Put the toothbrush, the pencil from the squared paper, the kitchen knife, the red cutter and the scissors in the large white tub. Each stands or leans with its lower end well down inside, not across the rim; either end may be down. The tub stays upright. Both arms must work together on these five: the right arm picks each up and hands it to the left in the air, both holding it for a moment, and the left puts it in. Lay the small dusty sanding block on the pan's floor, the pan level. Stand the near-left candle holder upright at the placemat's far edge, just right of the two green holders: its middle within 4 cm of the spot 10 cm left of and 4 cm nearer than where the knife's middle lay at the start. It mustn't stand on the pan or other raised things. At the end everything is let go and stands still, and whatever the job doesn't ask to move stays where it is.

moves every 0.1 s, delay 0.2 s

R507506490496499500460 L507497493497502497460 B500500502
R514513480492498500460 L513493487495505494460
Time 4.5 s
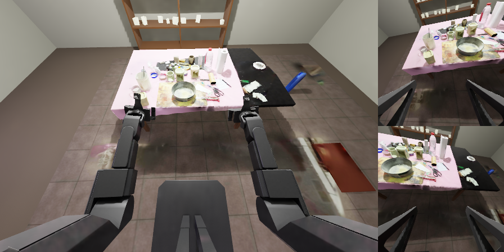C560 R569629352508553585599485500099e577607235 L435626354490551586599515502099e431607235

R521516472490498499460 L517486483497506493461
R526516469489498498463 L516484482497506493481
R523513471490498498479 L516484482496506493500
R522512473491498498494 L514484483496505494500
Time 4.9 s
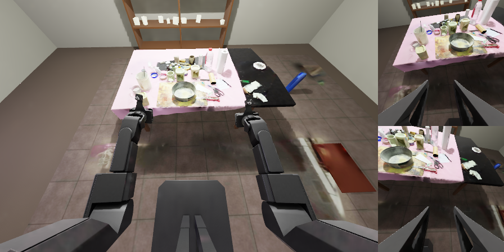C560 R573636345504563578599486506042e581606231 L442626348502559581600506493046e431607232

R521513472490497499500 L514483483496505493500
R522514471490497498500 L514484483496506493500
R524513471490498498500 L514484483496506494500
R522514471489497499500 L514485482496505493500
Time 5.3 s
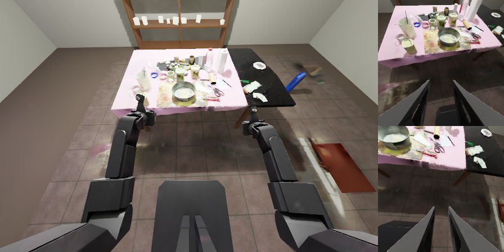C560 R580642334502574567598486512027e588604224 L450622341516566574599493484044e431607229

R522513472490497498500 L514485483497505493500
R524515471490498498500 L515487482496506493500
R523518469489498499500 L516486482495506493500
R524520468488498498500 L514486483496505494500
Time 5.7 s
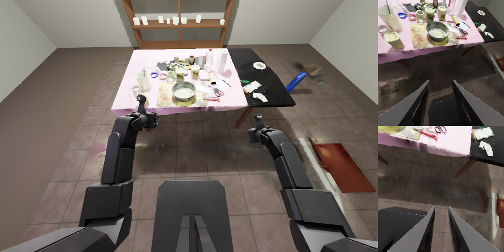C560 R588647324500583556597487518027e595601219 L458619333530569565595481476044e431607226

R525521468487498498500 L516486483496505493500
R524521467487498499500 L516487482495505492500
R525521468487498498500 L517487483496505492500
R526521467487498498500 L519487483496505492500e492498498
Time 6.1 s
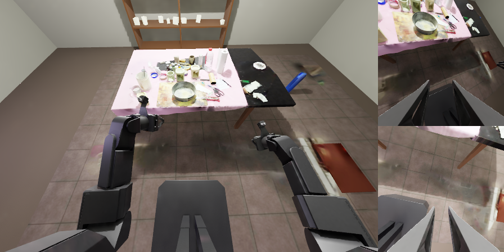C560 R593653314499589545597489524027e601597216 L463615326541572556591471470044e431607225

R525521467487498499500 L521487482495506492500e488496499
R525521466487499499500 L521488480495508494500
R524521466487499498500 L514489482495506494500
R523521465487498498500 L516489481495506494500e482494500
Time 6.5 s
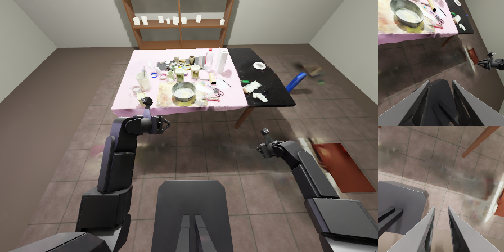C560 R602660302498596529595493530027e607593213 L473611318557569544582454466044e430607224

R522519468488498499500 L517489482495506494500e477492502
R517514476491499499500 L507493487499506499500
R514512479492499499500 L506493492499503498500
R511511480493499500500 L509494490497503496500e480492504
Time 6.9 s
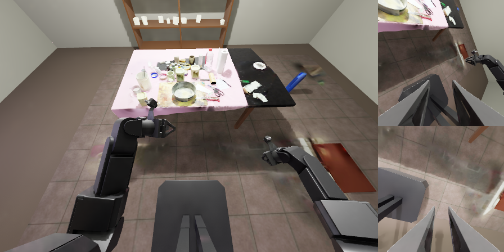C560 R609667292499599516594496534027e611590213 L480607310567567533574444464044e425606224

R513511480493500499500 L509493491498503496500e475490506
R512509482493500499500 L501497491499504501500
R510508484494499499500 L503494496
R509506487495499499500 L505494496500502498500e482491508
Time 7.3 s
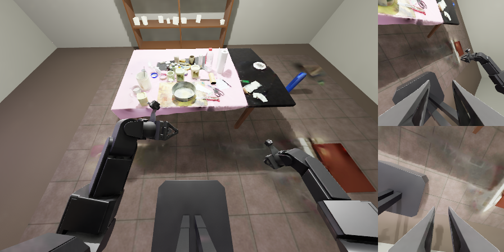C560 R612670287499600509594498535027e613588213 L483607306571565526570439464044e419603225

R509505488496500499500 L506494496e476488510
R509505489496500499500 L498497497501503502500
R508505488496499499500 L501493499501502500500
R508504490496499499500 L503493499500501499500
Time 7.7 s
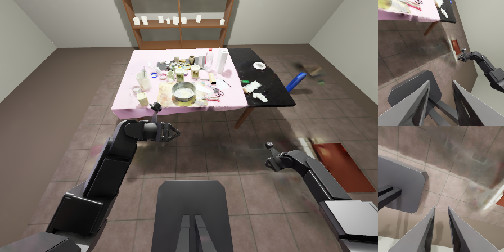C560 R614672284499600504593499536027e614587213 L485606304574564523567436464044e414601227

R507503492497500499500 L503494500e488493508
R506502494 L502494501e488493507
R505501495 L496496501502501502500
R505501496 L498496503
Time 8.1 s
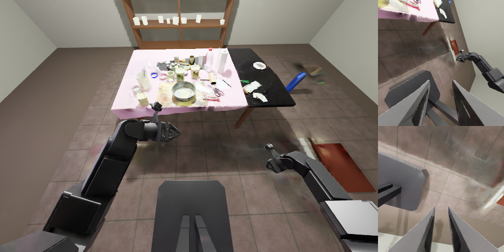C560 R615673282499600502593500537027e614587213 L487605303575563522566434464044e412600228

R505501496 L498496502
R505501496 L498496502
R504500497 L498497502
R502500498 L498498502
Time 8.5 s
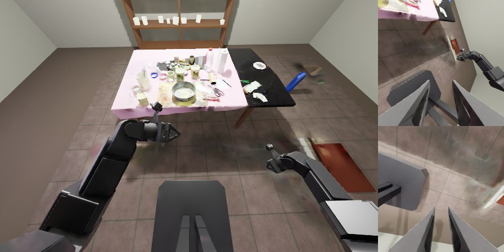C560 R615673282499600501593500537027e614587213 L486605303575563521566435463044e411599229

L498499502
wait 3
B505500501
B510499502
B514499502
B518498503
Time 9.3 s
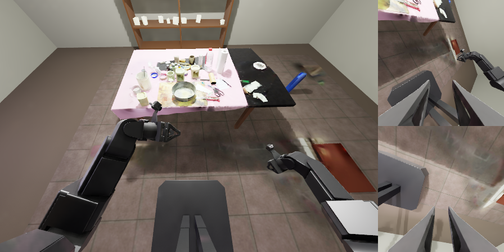C560 R616673281500600501593500537027e615586214 L486605303574563522566435463044e410599229

B520498503
B520497503
B520497503
B520497503
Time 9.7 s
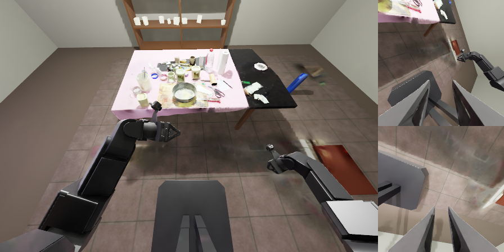C560 R616672279500600501593500537027e615585211 L486603301574563522566435463044e410598227

B520497503
B520497503
B520497503
B520497503
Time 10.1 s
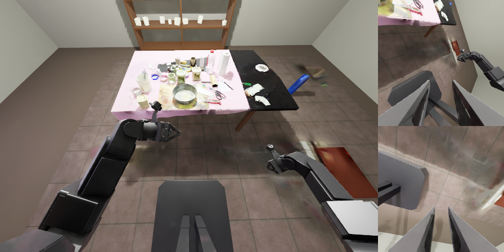C560 R620673281500600501593500538027e619586213 L489604302574563523567435463044e414599226

B520497503
B520497503
B520497503
B520497503
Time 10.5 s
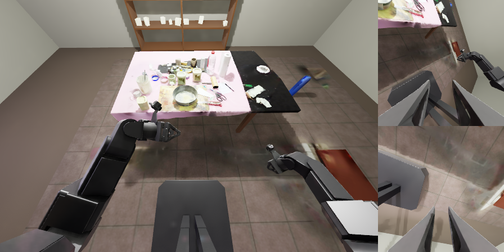C560 R618671280500600501593500537027e617584213 L488602303574563523566435463044e412597228

B520497503
B520497503
B520497503
B520497503
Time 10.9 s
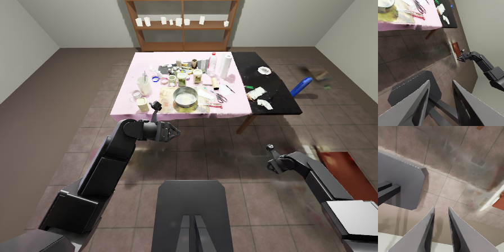C560 R616673282500600501593500537027e615587215 L486605304574563523566435463044e410599229

B520497503
B520497503
B520497503
B520497503
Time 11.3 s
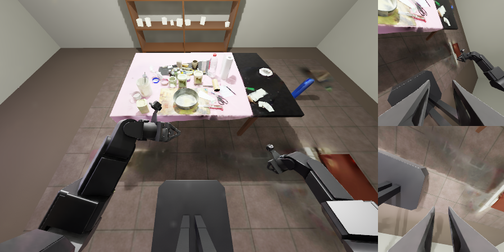C561 R620672280500600501593500538027e619586213 L489604302574563523567435463044e414598226

B520497503
B520497503
B520497503
B520497503
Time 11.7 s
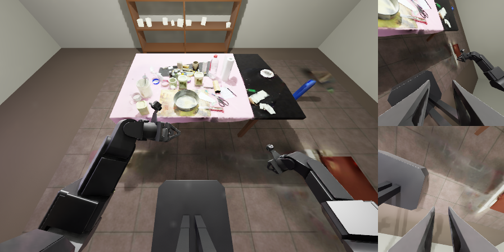C560 R623675281500600501593500537027e621589214 L492607304574563522566435462044e417601230

B520497503
B520497503
B520497503
B520497503
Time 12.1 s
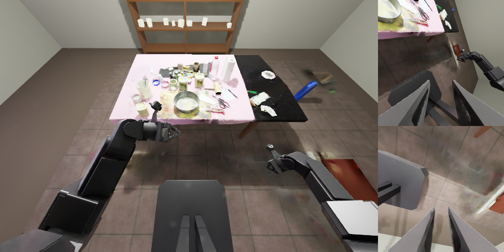C560 R621675279500600501593500537027e620588212 L490606301574563523567435463044e415601226

B520497504
B520497503
B520497503
B520497503
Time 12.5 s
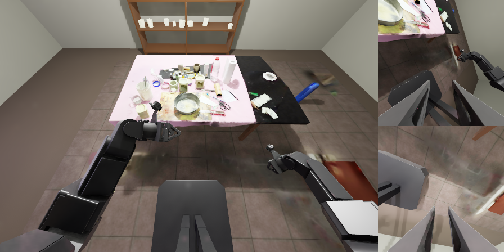C560 R616672280500600501593500538027e615585213 L485603302574563523567435463044e410597227

B520497503
B520497503
B520497503
B520497503
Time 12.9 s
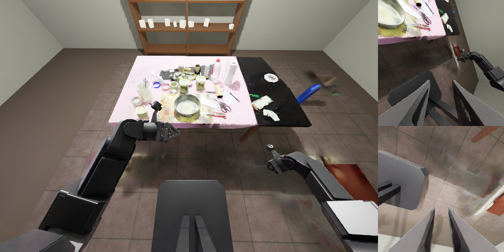C560 R618672278500600501593500536027e616585211 L488603301574563522566435462044e412598227

B520497503
B520497503
B520497503
B520497503
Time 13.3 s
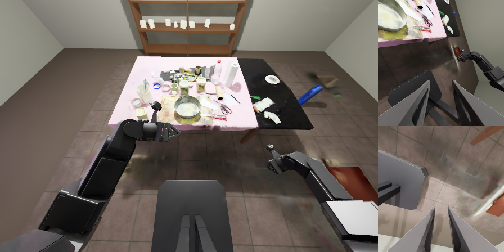C560 R619670281500600501593500537027e617583213 L488601303574563522566435463044e413596229

B520497503
B520497503
B519497503
B519497504
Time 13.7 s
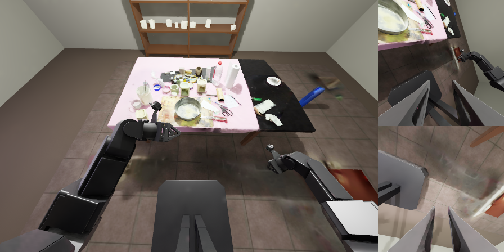C560 R618673279500600501592500538027e617586211 L487604300574563523567435463044e412598224

B519497503
B520497503
B520497503
B520497503
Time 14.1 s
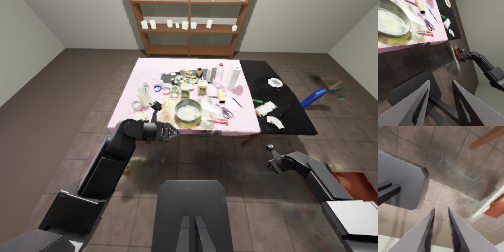C560 R618671279500600501593500536027e616584212 L488602302574563522566435462044e412597228

B520497503
B520497503
B520497503
B520497503
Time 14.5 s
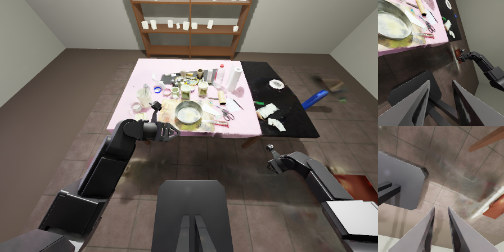C560 R617673278500600501593500537027e615586210 L486604300574563522566435463044e411599226

B520497503
B520497503
B520497503
B520497503
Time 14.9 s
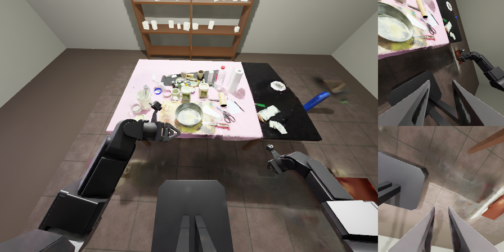C560 R619672280500600501593500537027e617585212 L488603303574563522566435462044e412598228

B520497503
B520497503
B520497504
B520497504
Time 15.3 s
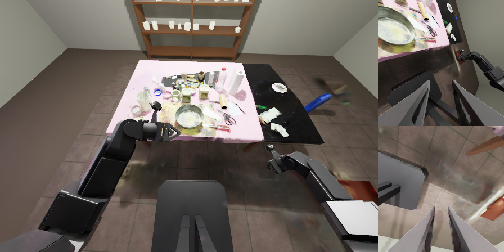C560 R616673278500600501593500537027e614586211 L485604301574563522566435462044e410599226

B520497503
B520497503
B520497503
B520497503
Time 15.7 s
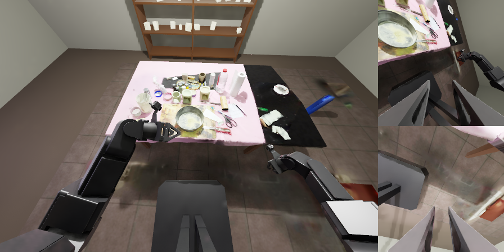C560 R621673281500600501593500537027e619586214 L490604304574563522566435463044e415599229

B520497503
B520497503
B520497503
B520497503
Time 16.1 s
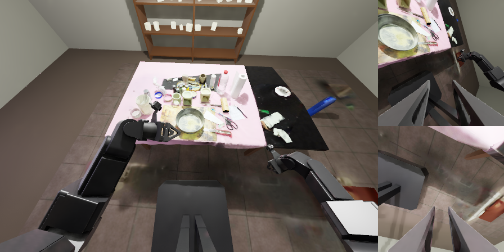C560 R620672281500600501592500538027e620585213 L489603301574563524567435464044e415597225

B520497503
B519497503
B519497503
B519497503
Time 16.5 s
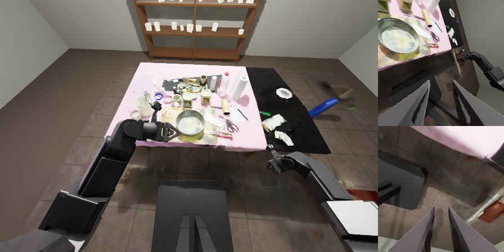C560 R617672280500600501593500537027e616585213 L487603303574563523566435463044e411597228

B520497503
B520497503
B520497503
B520497503
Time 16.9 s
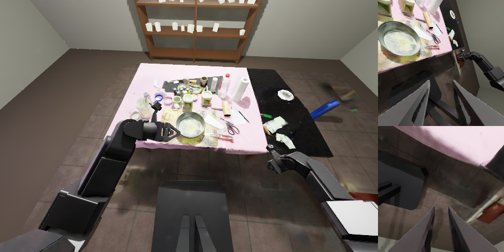C560 R618672280500600501593500537027e617586213 L488604303574563522566435463044e412598228

B520497503
B520497503
B520497503
B520497503
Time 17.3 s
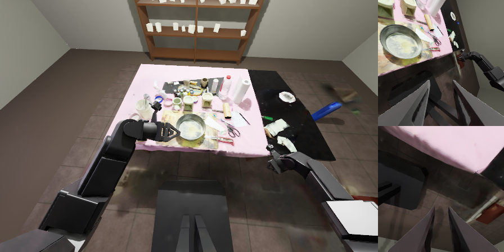C560 R620673280500600501593500537027e619586213 L489604303574563523566435463044e414599228

B520497503
B520498503
B520498503
B520498503
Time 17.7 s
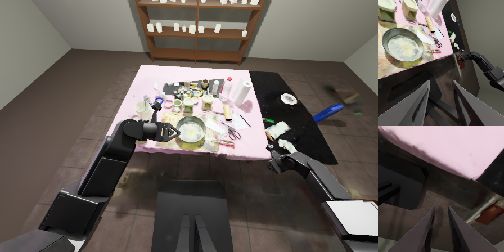C560 R622674278500600501593500537027e621587211 L492605300574563523567435463044e417600225

B520498503
B520498503
B520498503
B520498503
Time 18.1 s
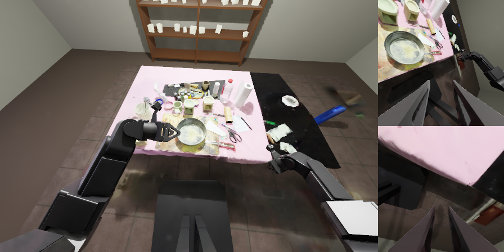C559 R624674278500600501593500537027e623587210 L493605299574563523567435463044e418600224

B520498503
B520499503
B520499503
B520499504
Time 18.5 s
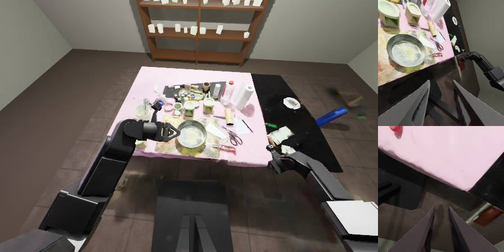C560 R619673281500600501593500537027e617586213 L488604303574563522566435462044e413599229

B520499504
B520499503
B520499503
B520499503
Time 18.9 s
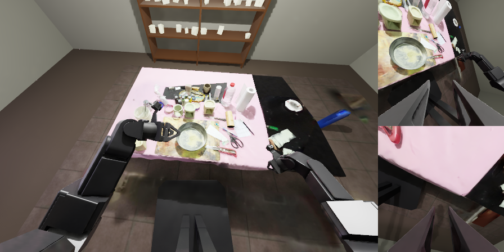C560 R615669279500600501593500537027e614582212 L484600301574563523566435463044e409594226

B520499503
B520499503
B520499503
B520499503
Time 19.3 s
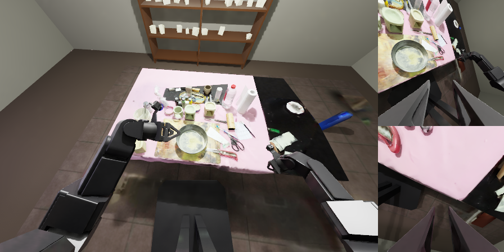C561 R619673279500600501593500537027e618587212 L489605301574563523566435463044e414599227

B520499503
B520499503
B520499503
B520499503
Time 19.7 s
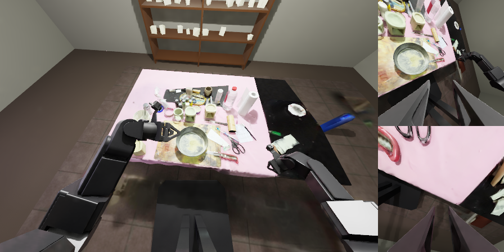C561 R618673277500600501593500537027e617586210 L487604300574563523566435463044e412599225

B520499503
B521499503
B521499503
B521499503
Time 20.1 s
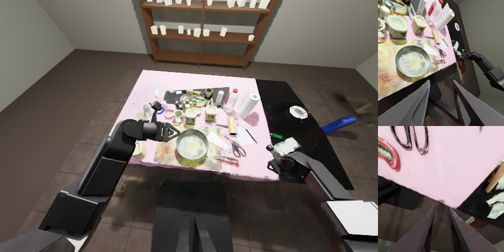C561 R620672280500600501593500537027e618586213 L489604303574563522566435463044e414598228

B520499503
B520500503
B520500503
B520500503
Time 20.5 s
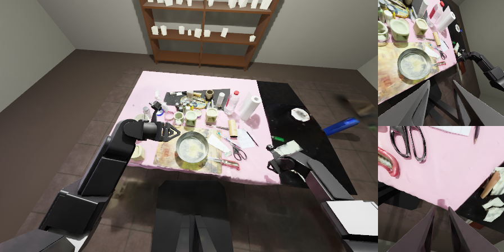C560 R618675281500600501593500537027e616588214 L487606304574563522566435462044e412601230

B520499503
B520499503
B520499503
B520499503
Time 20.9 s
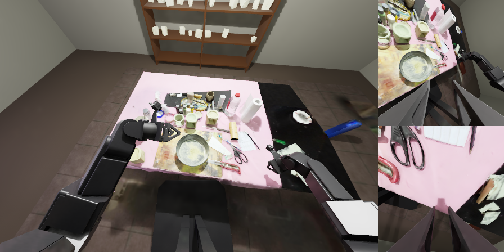C560 R618673280500600501593500537027e617586212 L488604302574563522566435462044e412599228

B520499503
B520499503
B520499503
B520499503
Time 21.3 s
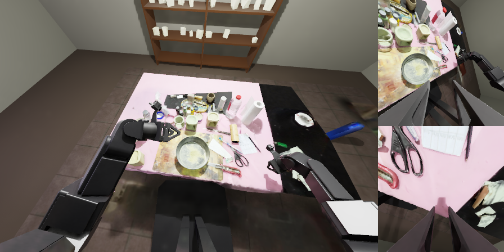C561 R616673279500600501593500536027e614587211 L485605302574563522566435462044e409599228

B520499503
B521499503
B521499503
B521499503
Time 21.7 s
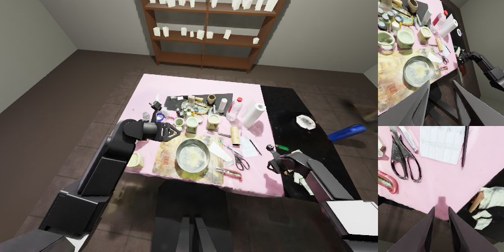C561 R617673278500600501593500536027e615587210 L487605302575563522566435462044e411599228

B520499503
B520499503
B520499503
B520499503
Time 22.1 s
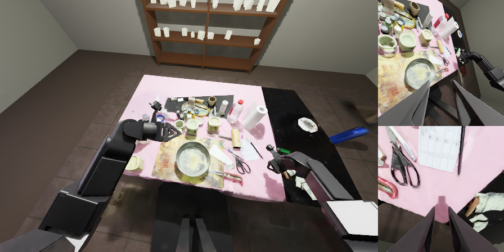C560 R617670280500600501593500537027e616584213 L487602302574563523567435463044e412596227

B520499503
B520499503
B520499504
B520499503
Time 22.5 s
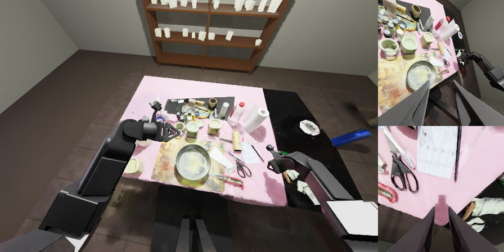C561 R616669277500600501593500538027e615582209 L485600298574563523567435463044e410595222

B520499503
B515500502
B511500502
B506501501
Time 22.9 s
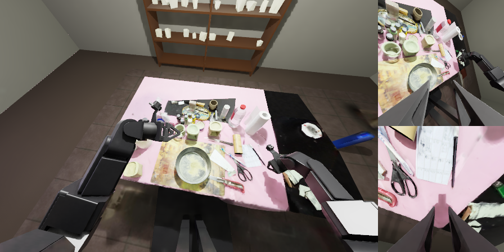C561 R620673276500600501593500537027e618586209 L489604299574563523566435463044e414599224

hold
hold
hold
R500501503
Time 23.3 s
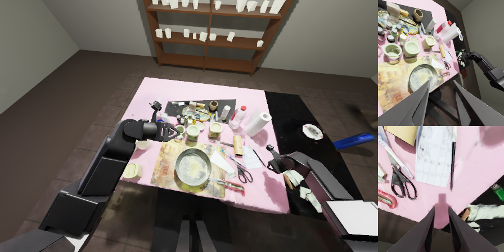C561 R620673276500600501593500537027e618587209 L489604298574563523566435463044e414599223

R501503505
R501505506
R502505508
R502505509
R501506508
R501506507
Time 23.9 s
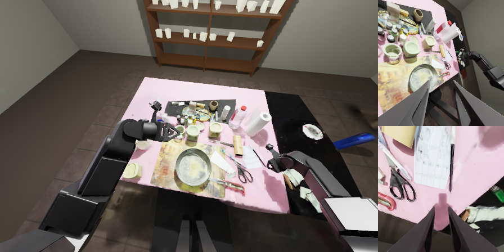C561 R620674278499600501593500537027e618587211 L489604298574563523566435463044e414599223

R500506507
R499507507
R499507507499499500500
R499506507
